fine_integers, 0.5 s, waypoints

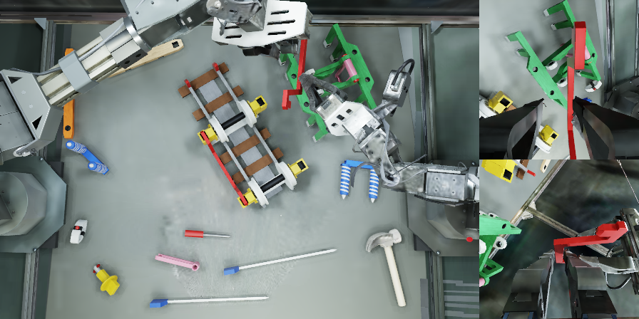R 216 -119 210, 80 54 -27, -5 50 87, 12. L 255 -79 237, 5 -53 -85, -15 -84 52, 26. Camera -4 0 845, 13 -1 -99, 1 -100 1
21559,-11947,21032,5186,19524,11570,1152,25529,-7948,23663,25812,-1834,1162,2558

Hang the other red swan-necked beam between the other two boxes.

22070,-11164,20478,5029,19559,11340,0,25943,-8532,23974,25701,-1732,1244,2606
